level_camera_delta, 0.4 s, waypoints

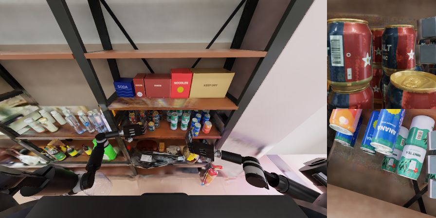R 277 598 441, 46 1 89, 83 37 -43, 73, tips -111 -56 137, -129 -137 140, -105 -157 138, -80 -175 130. L -242 627 605, -26 23 94, 76 -56 34, 57, tips -109 57 137, -128 136 132, -93 144 136, -68 161 128. Base. Camera 720, 0 58 81, 100 1 0

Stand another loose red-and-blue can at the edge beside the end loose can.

R500500500500500500499t500500500i500500500m500500500r500500500 L476500473500451500499t500500500i500500500m500500500r500500500 B500500500
